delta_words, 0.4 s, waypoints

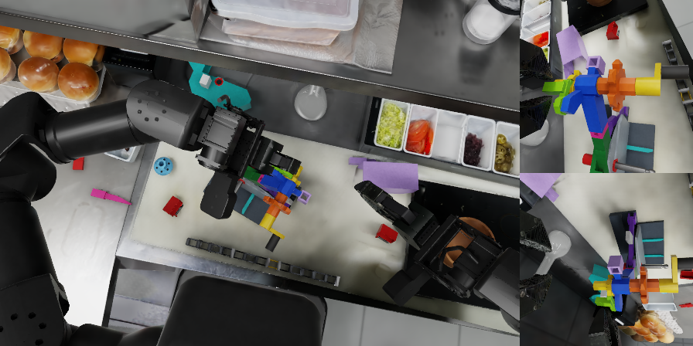R 205 829 169, -51 61 60, -54 -77 32, 29. L 55 833 225, 44 89 7, -81 36 47, 21. Camera 1110, 0 97 24, 100 0 0

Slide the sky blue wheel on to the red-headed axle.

R right 0 tipaway 0 open 1 L left 7 up 12 near 2 tipaway 0 open 5
